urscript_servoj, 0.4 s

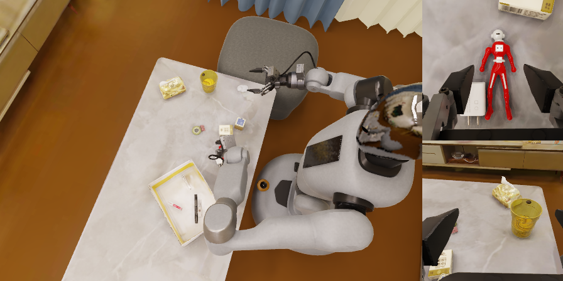R joints -112 66 58 125 32 -6 -16, 381 -352 264, 95 14 -28, 14 -99 -1, 98. L joints -19 -72 96 -98 -99 22 -27, 402 -69 55, 23 -36 -91, -85 -53 -1, 57. Camera 361 324 1360, 8 -30 -95, -96 -29 1
servoj([-1.9613, 1.1503, 1.0085, 2.1799, 0.5538, -0.1061, -0.2720]) # right
rq_move(0) # right
servoj([-0.3360, -1.2641, 1.6753, -1.7159, -1.7340, 0.3779, -0.4627]) # left
rq_move(108) # left

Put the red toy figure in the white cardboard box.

servoj([-0.3006, -1.2986, 1.6848, -1.6511, -1.7188, 0.3622, -0.4424]) # left
